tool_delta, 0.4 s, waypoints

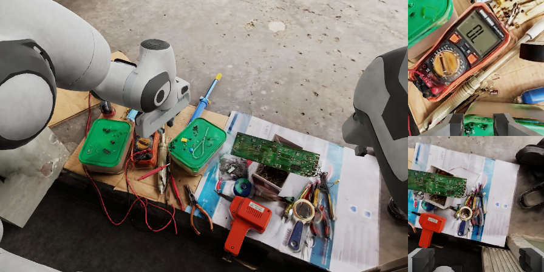R 344 469 268, -3 100 0, 98 3 -18, 78. L -118 722 511, -2 99 -14, 61 12 78, 27. Camera 840, 0 83 55, 100 0 0

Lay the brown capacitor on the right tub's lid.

L500526531504502498501
